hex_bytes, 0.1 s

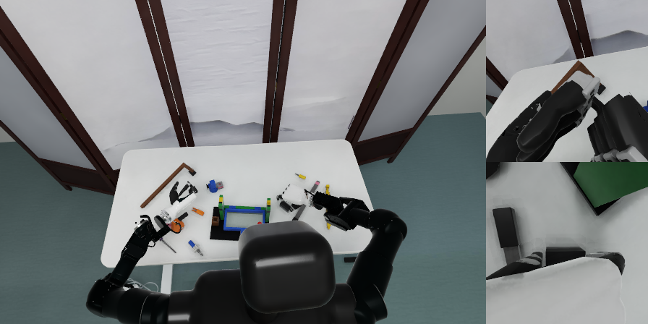R 176 1152 568, -24 97 -7, -75 -14 65, 63, tips -18 127 190, -12 194 187, -25 143 149, -46 148 144, -68 151 138. L -257 1024 608, -30 27 92, 93 32 20, 35, tips 44 115 189, 44 187 194, 49 130 148, 69 134 140, 89 138 129. Camera 1182, -1 82 57, 100 1 0

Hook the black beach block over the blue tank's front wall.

80080080080080080051E800800800800800800800800800800800800800800800800800800800800800933800800800800800800800800800800800800800800800
